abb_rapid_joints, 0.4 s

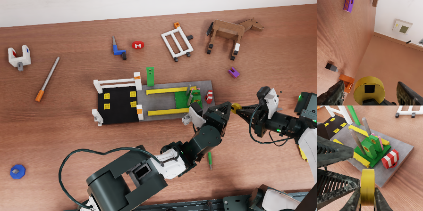R joints -27 78 37 -29 -60 -48, 281 -225 142, 53 70 -49, 66 -70 -29, 11. L joints -62 114 49 50 -18 -108, 288 -177 137, 70 -67 -24, 34 2 94, 49. Camera 49 61 910, 33 -4 -94, -8 -100 1
T_ROB_R: MoveAbsJ [-26.7,77.8,36.6,-29.1,-59.6,-48.2], vmax, fine, tool0;
T_ROB_R: g_MoveTo 11.2;
T_ROB_L: MoveAbsJ [-62.0,113.5,49.0,49.9,-17.8,-108.3], vmax, fine, tool0;
T_ROB_L: g_MoveTo 49.5;

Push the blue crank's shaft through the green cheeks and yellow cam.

T_ROB_R: MoveAbsJ [-40.1,69.9,41.1,-40.9,-57.5,-54.3], vmax, fine, tool0;
T_ROB_R: g_MoveTo 0.0;
T_ROB_L: MoveAbsJ [-63.0,107.4,43.2,48.1,-19.9,-107.2], vmax, fine, tool0;
T_ROB_L: g_MoveTo 49.7;
